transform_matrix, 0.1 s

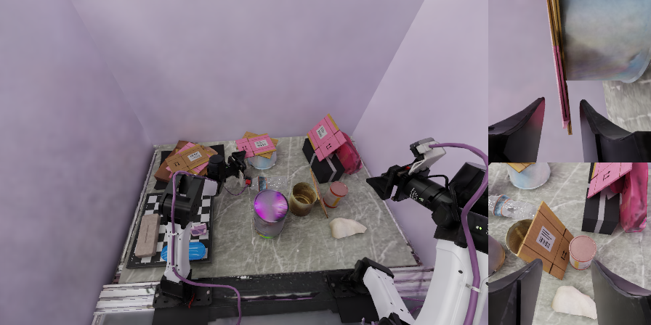R 220 -313 347, 90 26 -34, 28 -96 0, 48. L 536 67 106, 57 -81 -16, -8 15 -99, 35. Camera -82 72 826, 63 -1 -78, -5 -100 -3
right matrix: 0.328 0.278 0.903 0.220 0.098 -0.960 0.261 -0.313 0.940 0.003 -0.342 0.347; gripper: 0.048
left matrix: -0.819 -0.077 0.569 0.536 -0.574 0.147 -0.806 0.067 -0.022 -0.986 -0.164 0.106; gripper: 0.035

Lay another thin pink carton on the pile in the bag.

right matrix: 0.329 0.279 0.902 0.220 0.096 -0.960 0.261 -0.313 0.939 0.001 -0.343 0.347
left matrix: -0.810 -0.097 0.579 0.541 -0.587 0.140 -0.797 0.061 -0.004 -0.985 -0.170 0.104; gripper: 0.034
